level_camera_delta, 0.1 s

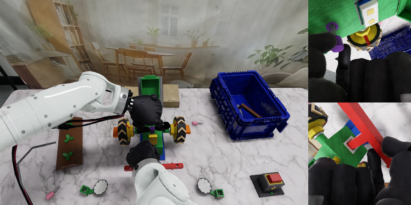R -33 593 266, -1 100 2, 19 2 -98, 13, tips -9 -147 192, 0 -158 184, -30 -137 94, -13 -136 82, 2 -128 80. L -4 526 364, 5 99 -16, 95 0 31, 14, tips -26 155 182, -18 166 176, -29 139 86, -18 136 76, 1 130 70. Camera 715, 0 73 68, 100 0 0

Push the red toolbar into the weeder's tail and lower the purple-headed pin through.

R499500506500500500491t500500500i500500500 L500500500500500500492t500500500i500501500
